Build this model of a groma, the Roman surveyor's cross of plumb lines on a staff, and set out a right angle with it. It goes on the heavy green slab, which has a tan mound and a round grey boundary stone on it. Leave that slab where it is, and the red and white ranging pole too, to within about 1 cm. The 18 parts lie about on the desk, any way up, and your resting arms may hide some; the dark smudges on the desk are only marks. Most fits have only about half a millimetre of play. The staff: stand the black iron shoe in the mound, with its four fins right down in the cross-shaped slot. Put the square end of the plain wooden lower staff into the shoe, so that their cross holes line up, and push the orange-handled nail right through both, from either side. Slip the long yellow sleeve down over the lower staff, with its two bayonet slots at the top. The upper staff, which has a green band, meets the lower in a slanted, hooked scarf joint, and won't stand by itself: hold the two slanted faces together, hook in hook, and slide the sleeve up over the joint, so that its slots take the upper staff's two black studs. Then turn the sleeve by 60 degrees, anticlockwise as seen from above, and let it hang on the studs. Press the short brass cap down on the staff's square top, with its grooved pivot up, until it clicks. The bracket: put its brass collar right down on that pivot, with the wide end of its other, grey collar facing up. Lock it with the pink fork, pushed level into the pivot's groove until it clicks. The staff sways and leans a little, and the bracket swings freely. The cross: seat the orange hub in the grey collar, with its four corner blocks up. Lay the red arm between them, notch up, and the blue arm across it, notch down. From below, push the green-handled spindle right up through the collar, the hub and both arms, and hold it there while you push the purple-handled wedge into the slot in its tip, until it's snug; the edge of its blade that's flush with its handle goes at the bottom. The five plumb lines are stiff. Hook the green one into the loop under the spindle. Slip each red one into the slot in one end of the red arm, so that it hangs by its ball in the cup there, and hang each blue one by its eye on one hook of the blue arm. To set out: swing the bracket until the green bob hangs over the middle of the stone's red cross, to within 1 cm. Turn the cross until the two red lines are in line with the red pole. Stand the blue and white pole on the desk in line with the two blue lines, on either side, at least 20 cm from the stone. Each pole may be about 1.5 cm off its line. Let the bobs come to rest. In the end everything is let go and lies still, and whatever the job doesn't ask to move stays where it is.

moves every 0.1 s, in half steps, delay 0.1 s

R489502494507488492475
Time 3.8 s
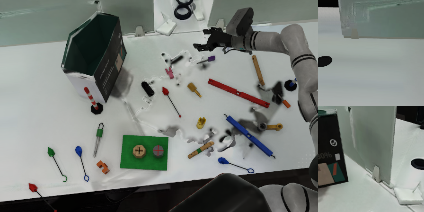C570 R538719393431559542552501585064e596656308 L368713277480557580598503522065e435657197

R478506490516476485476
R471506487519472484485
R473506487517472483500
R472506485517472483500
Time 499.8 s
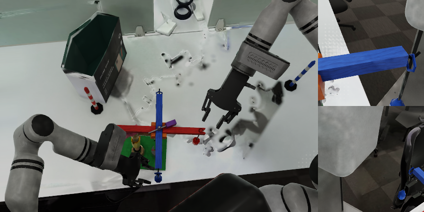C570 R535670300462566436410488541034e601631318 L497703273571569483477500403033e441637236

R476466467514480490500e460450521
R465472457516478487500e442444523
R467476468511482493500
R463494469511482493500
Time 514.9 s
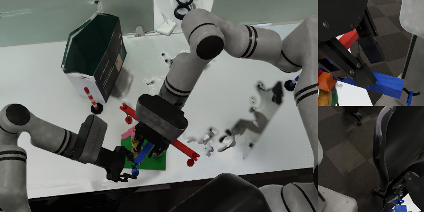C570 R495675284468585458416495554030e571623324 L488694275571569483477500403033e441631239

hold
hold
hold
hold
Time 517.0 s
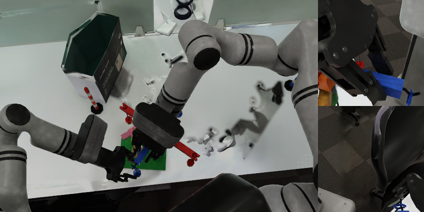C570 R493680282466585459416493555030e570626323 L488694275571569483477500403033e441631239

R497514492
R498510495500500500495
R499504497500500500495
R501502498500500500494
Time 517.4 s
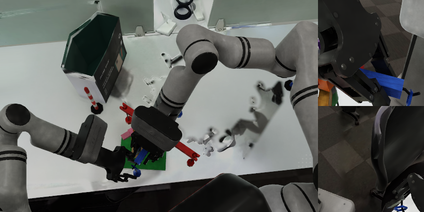C570 R492681281466585459416493555028e569627323 L488694275571569483477500403033e441631239

R501502498500500500494
R501502498500500500494
R501502498500500500494
R500502500500500500494
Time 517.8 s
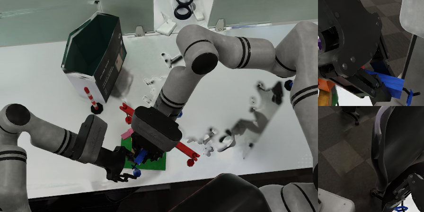C570 R492681281466585459416493555020e569627323 L488694275571569483477500403033e441631239

R500504500500500500494
R500502500500500500494
R500502500500500500494
R500502500500500500495
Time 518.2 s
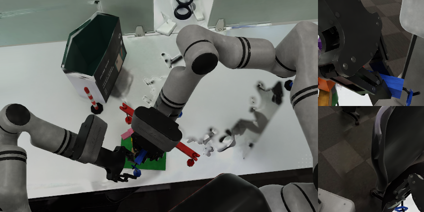C570 R492681281466585459416493554016e569627323 L488694275571569483477500403033e441631239

R500502500500500500507
hold
hold
hold
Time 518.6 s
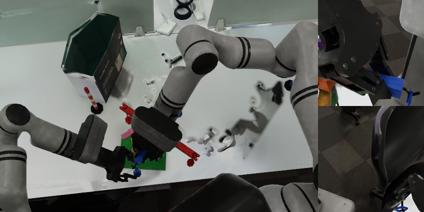C570 R492681281466585459416493554016e569627323 L488694275571569483477500403033e441631239

hold
R497502501500506500500
R496502500500510500500
hold
hold
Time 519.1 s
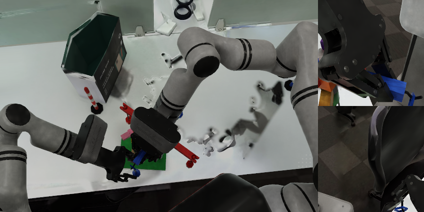C570 R491682280464584460419493558016e570627323 L488694275571569483477500403033e441631239

hold
hold
hold
hold
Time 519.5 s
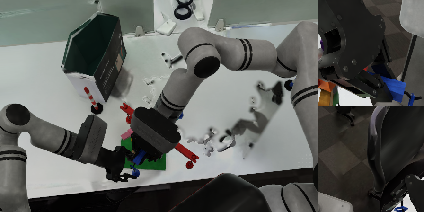C570 R491682280464584460419493558016e570627323 L488694275571569483477500403033e441631239

hold
hold
hold
hold
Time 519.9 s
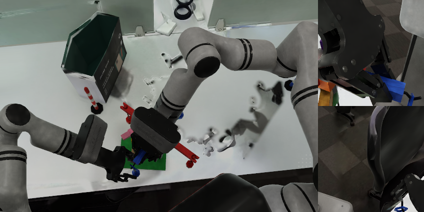C570 R491682280464584460419493558016e570627323 L488694275571569483477500403033e441631239

hold
R500500500500500500515
R500500500500500500515
R500498500500500500510
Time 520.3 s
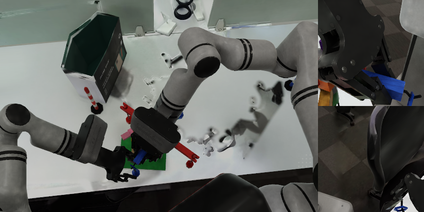C570 R491682281464584460419493558024e570627323 L488694275571569483477500403033e441631239

hold
hold
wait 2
R506482507
R513466516
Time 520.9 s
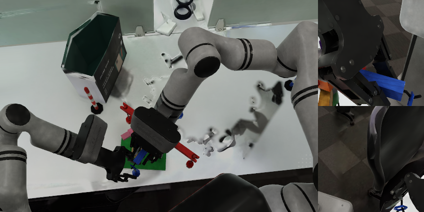C570 R491682281464585460419493558030e570627323 L488694275571569483477500403033e441631239

R516458521
R516458521
R542450535510498495500
R569444550518496492500
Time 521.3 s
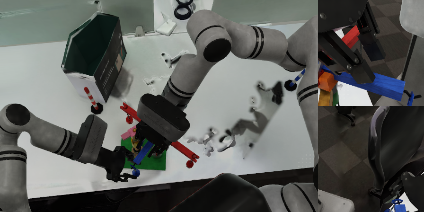C570 R496673285465585461419493558030e574621324 L488694275571569483477500403033e441631239

R579440556523494491500
R581442557523494491500
R570452548518496492500
R559464542515498493500
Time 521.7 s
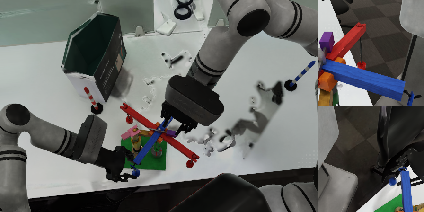C570 R512662296473592473416491553030e581609324 L488694275571569483477500403033e441631239

R554470538515496493500
R536480524510498495500e512486496
R535482526510498497500e517488496
R549482534513496494500
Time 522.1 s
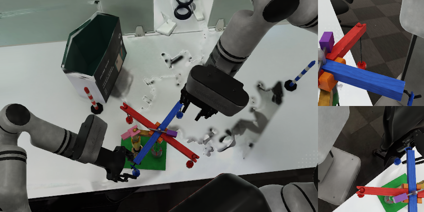C570 R522656303477596481414490550030e586603322 L488694275571569483477500403033e441631239

R558480539514498492500
R536486524508498497500
R539490526510498497500
R551488534513498494500e544470480
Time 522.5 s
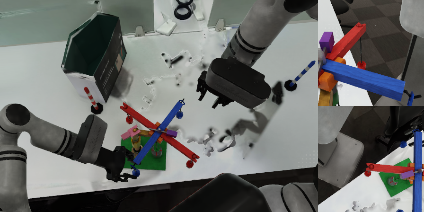C570 R532653309481598488412489547030e591600321 L488694275571569483477500403033e441631239

R562488541516498491500e549464474
R539490528510500495500
R539496526510500495500
R551498534513496494500
